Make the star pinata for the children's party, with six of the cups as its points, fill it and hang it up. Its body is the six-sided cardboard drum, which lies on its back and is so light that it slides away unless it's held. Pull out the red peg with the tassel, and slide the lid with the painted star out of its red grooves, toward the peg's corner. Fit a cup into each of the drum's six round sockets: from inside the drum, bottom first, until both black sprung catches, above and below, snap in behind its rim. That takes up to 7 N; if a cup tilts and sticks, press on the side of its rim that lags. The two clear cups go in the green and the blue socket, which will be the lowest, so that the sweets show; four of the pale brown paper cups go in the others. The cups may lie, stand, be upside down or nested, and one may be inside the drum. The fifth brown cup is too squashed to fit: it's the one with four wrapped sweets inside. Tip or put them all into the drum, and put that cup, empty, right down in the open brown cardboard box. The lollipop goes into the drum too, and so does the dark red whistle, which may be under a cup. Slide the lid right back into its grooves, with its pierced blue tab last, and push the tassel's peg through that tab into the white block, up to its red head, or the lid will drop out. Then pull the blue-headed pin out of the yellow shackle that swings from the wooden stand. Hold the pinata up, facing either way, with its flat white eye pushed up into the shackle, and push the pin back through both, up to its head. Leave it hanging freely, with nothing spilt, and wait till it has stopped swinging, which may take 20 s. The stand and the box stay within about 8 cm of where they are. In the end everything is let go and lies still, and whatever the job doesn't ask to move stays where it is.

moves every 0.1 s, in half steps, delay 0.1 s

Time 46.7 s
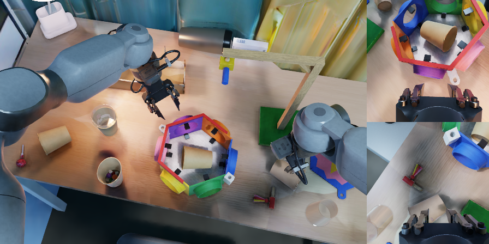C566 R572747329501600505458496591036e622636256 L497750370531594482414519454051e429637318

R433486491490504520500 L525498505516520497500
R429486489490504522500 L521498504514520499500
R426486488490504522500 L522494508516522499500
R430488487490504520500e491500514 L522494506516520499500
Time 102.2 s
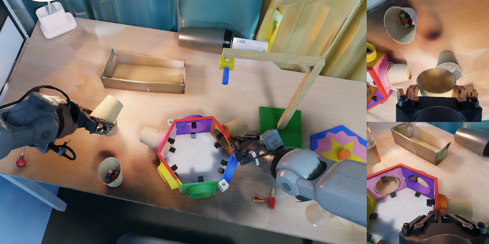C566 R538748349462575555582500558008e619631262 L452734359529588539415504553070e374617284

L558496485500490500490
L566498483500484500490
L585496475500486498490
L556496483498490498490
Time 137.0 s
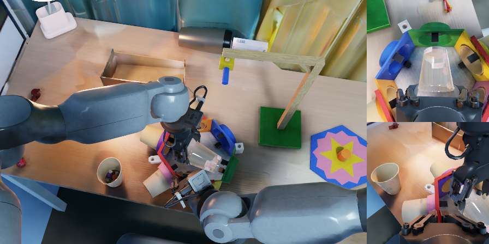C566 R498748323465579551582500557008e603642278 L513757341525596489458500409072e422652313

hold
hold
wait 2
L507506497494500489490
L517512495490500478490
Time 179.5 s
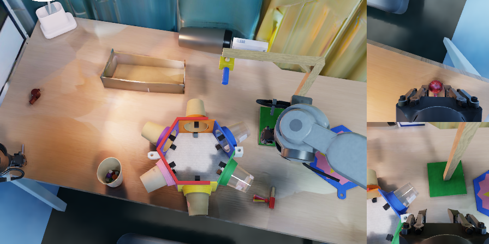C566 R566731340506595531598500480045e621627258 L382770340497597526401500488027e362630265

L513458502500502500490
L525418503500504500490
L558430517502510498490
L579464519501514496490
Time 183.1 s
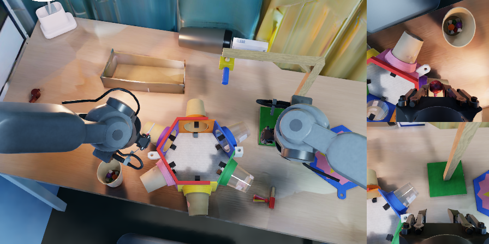C566 R566731340506595531598500480045e621627258 L478741345514596523414500551027e396620306

L577486495502514500490
L546492497502508500490
L546496493500508500490e540490519
L559498490500510500490e554490524
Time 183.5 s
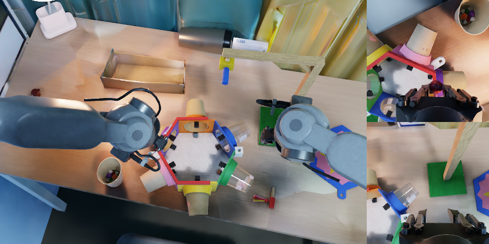C566 R566731340506595531598500480045e621627258 L489740344515596522418499557027e405620310

L573494490500514500490
L546494497500508500490
L540518494500506500490
L543542492500506500490
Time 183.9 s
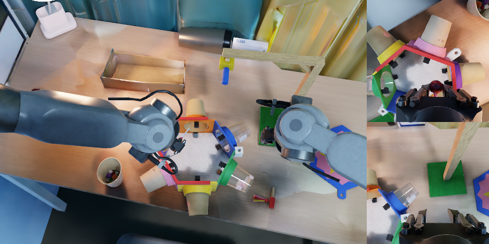C566 R566731340506595531598500480045e621627258 L501740342516596521422499563027e414619314

L545542489498508500490
L522548498
L507556505
L498560500
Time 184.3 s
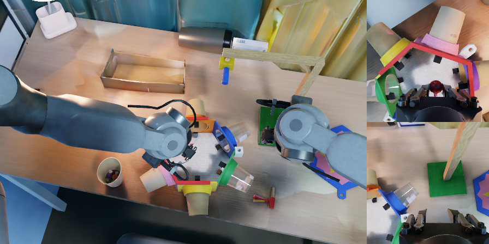C566 R566731340506595531598500480045e621627258 L507749340517597520425500566027e422625317

L498536500
L498526502
L501528504
L498530500
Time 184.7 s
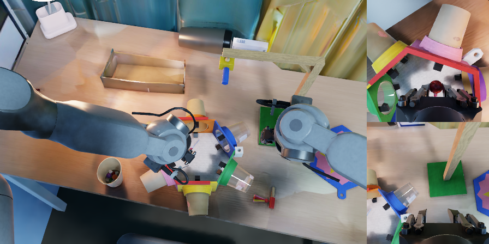C566 R566731340506595531598500480045e621627258 L507757340517597520425500566027e424630318

L498524500
L500518502
L500514502
L500512502
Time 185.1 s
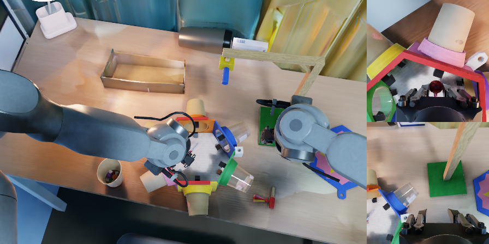C566 R566731340506595531598500480045e621627258 L507762340517597519425500566027e425634318

L500512502
L500512500
L500512502
L500508502
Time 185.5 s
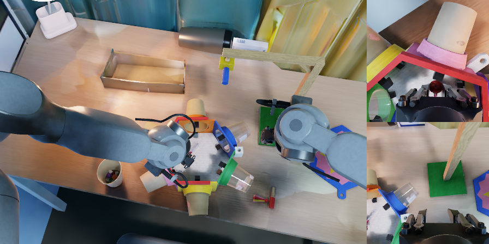C566 R566731340506595531598500480045e621627258 L507764340517597519425500566027e426635318

L500504502502500500524
L500500502502500500524
L500500500500500500520
L500500498500500500506
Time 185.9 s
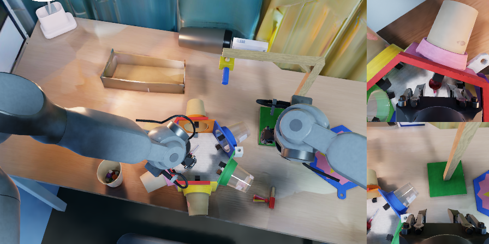C566 R566731340506595531598500480045e621627258 L507765341517597520425499566047e426636318

hold
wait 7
L500456500
L500412500
L505384505
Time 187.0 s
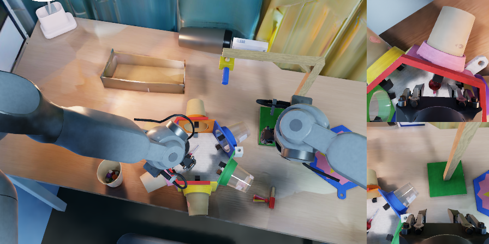C566 R566731340506595531598500480045e621627258 L506761340516597520425499566050e424633317

L504386501503500495500
L477420496514496487511
L453450489525494481511
L435484472525494481511
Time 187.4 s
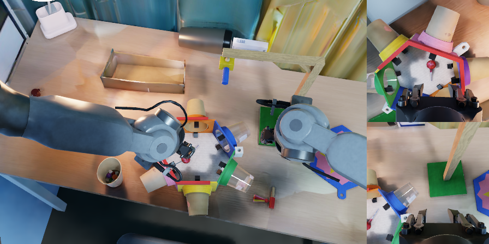C566 R566731340506595531598500480045e621627258 L503741342522593529423499563056e413622314

L439494469524494479506
L435502468522492479514
L432506462520492480512
L458506472510496488508
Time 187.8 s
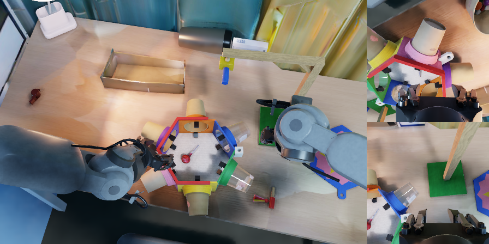C566 R566731340506595531598500480045e621627258 L490739338534581548419499559070e395626305

L456510472506494491510
L449500481516492487509
L433514468510492490506
L439514467509494492506
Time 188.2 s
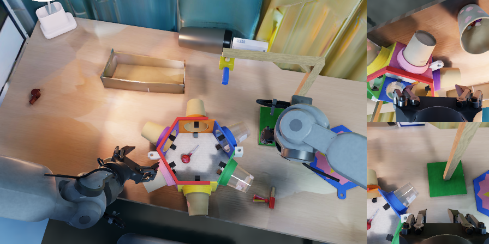C566 R566731340506595531598500480045e621627258 L479739334538573557416501555082e383629296

L435514470509492494505
L434518466507490495500
L435520468509490494500
L437524468509492494500
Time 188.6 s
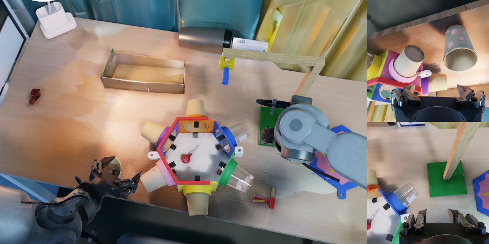C566 R566731340506595531598500480045e621627258 L467741328538565565413502550087e375632287

L439526469509492496500
L458518482506494499500
L468516484504498499500e479518467
L471510487508498498500e479520463
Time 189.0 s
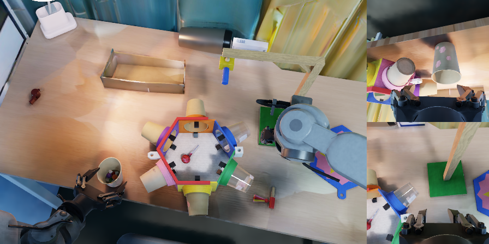C566 R566731340506595531598500480045e621627258 L457745323538560570411502546088e371636281

L467514486508496498500
L478510490508498498500
L480510492
L482508493502498500500e486512472
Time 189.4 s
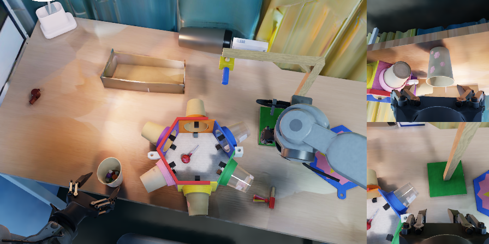C566 R566731340506595531598500480045e621627258 L452746320538556574411501545088e368639276

L485506495504498499500e484512469
L487504496
L489504498
L490502500504500499500
